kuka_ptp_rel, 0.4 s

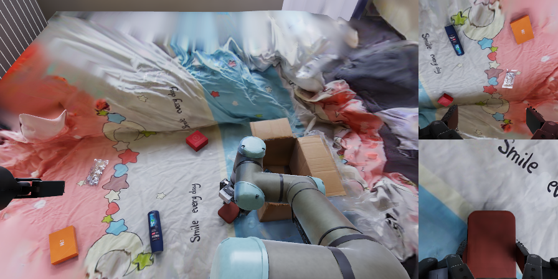R joints 85 -68 110 -125 -85 38, 523 -127 29, -13 12 -98, 68 73 0, 63. L joints 72 -127 112 -105 -82 -15, 375 298 438, 50 0 -86, 0 100 0, 88. Camera 121 -52 916, 63 1 -78, 2 -100 0

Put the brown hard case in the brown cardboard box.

R: PTP_REL {A1 0.03, A2 -7.66, A3 -6.48, A4 14.13, A5 0.01, A6 0.04}
R: GRIP(22.9)
